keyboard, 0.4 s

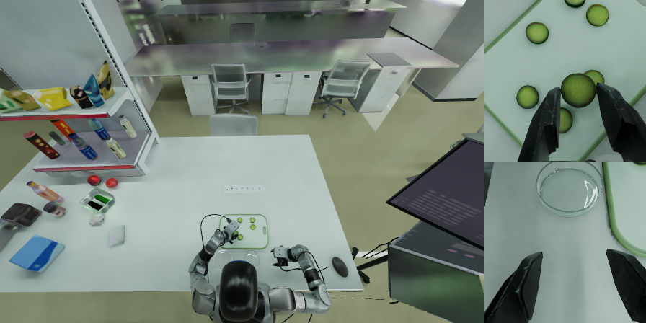R 138 1069 231, -71 70 0, 1 1 100, 57. L -67 1063 360, 44 80 41, 69 -1 -72, 31. Camera 1124, -2 76 64, 100 2 0

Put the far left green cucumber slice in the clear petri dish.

R> x1 L> d47 r4 s80 e20 x4
